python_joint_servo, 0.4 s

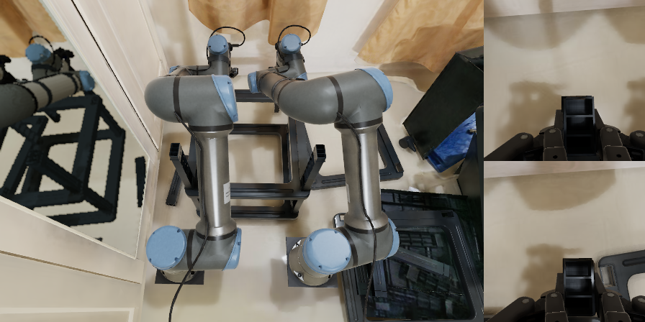R joints -74 -137 -80 -32 84 14, 825 -152 264, 38 0 -92, 0 -100 0, 27. L joints -88 -137 -79 -32 89 1, 824 116 257, 37 0 -93, 0 -100 0, 27. Camera -145 -7 1245, 47 3 -88, 2 -100 -2
right.servo_j([-1.294, -2.383, -1.397, -0.556, 1.468, 0.244])
right.gripper.move(0.027)
left.servo_j([-1.535, -2.398, -1.377, -0.553, 1.559, 0.021])
left.gripper.move(0.027)

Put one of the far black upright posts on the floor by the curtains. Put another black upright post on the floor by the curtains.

right.servo_j([-1.294, -2.387, -1.398, -0.556, 1.469, 0.244])
right.gripper.move(0.000)
left.gripper.move(0.000)
